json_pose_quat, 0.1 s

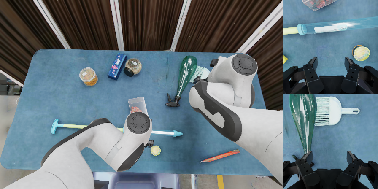R 583 -297 162, 20 -5 -98, -28 -96 0, 76. L 302 3 87, -12 1 -99, -7 -100 -1, 60. Camera 250 -14 865, 36 2 -93, 10 -100 1
{"right": {"position": [0.583, -0.297, 0.162], "rotation": [0.013, 0.984, -0.143, 0.104], "gripper": 0.076}, "left": {"position": [0.302, 0.003, 0.087], "rotation": [0.005, -0.998, 0.036, 0.058], "gripper": 0.060}}

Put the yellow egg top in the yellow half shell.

{"right": {"position": [0.583, -0.298, 0.162]}, "left": {"position": [0.299, 0.096, 0.084], "rotation": [-0.001, -0.999, 0.036, 0.041]}}
